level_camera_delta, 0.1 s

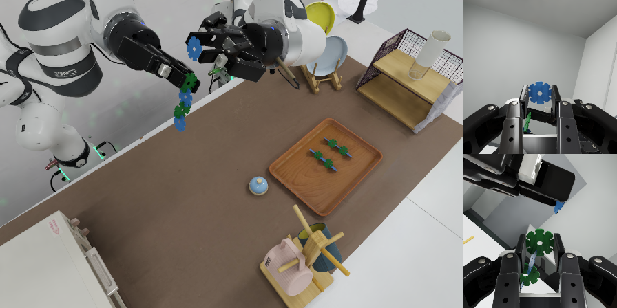R -73 325 350, 69 -5 -72, -52 -72 -45, 32. L -46 279 371, -66 -43 -61, -56 -26 79, 32. Camera 957, 0 83 55, 100 1 0

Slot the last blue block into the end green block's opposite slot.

R499497500500500500468 L500499502500501500469
